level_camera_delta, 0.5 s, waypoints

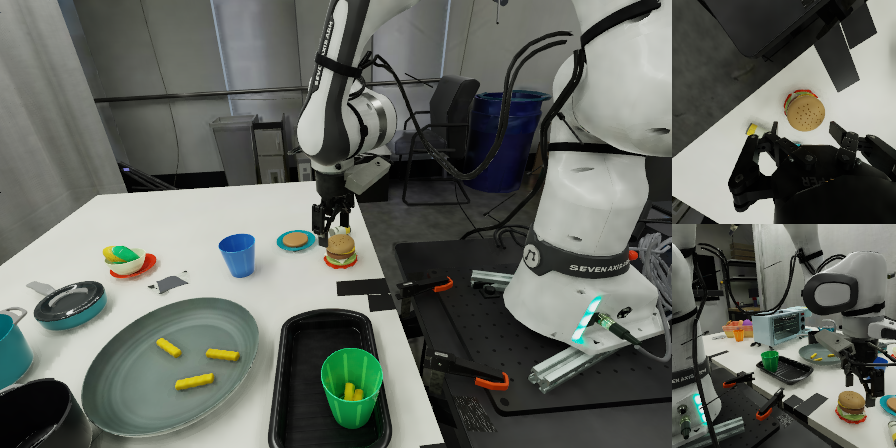R -17 389 655, -1 100 1, -51 0 -86, 88. Camera 449, -2 48 88, 100 4 0

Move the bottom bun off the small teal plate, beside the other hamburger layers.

R423485553499502498490
